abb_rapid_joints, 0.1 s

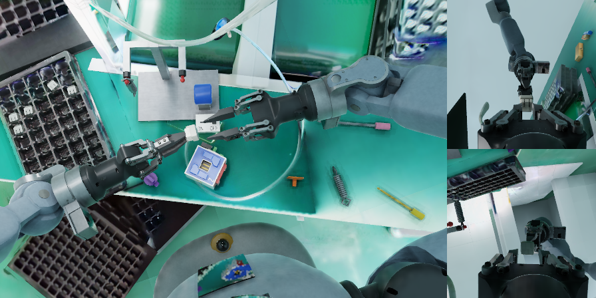R joints -150 -17 83 110 -98 -21 46, 346 -60 286, 9 99 -10, -96 11 27, 33. L joints 147 32 -70 -110 24 -28 -45, 347 -6 282, 12 -99 4, -27 -7 -96, 17. Camera 154 -17 1129, 17 -6 -98, -33 -94 0
T_ROB_R: MoveAbsJ [-150.1,-16.8,83.4,110.0,-98.0,-20.6,46.3], vmax, fine, tool0;
T_ROB_R: g_MoveTo 32.8;
T_ROB_L: MoveAbsJ [147.1,32.3,-70.1,-109.7,24.5,-28.5,-45.0], vmax, fine, tool0;
T_ROB_L: g_MoveTo 16.8;

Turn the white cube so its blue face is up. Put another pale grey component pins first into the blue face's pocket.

T_ROB_R: MoveAbsJ [-150.6,-18.7,83.5,110.2,-97.7,-21.1,44.7], vmax, fine, tool0;
T_ROB_R: g_MoveTo 32.2;
T_ROB_L: g_MoveTo 2.1;
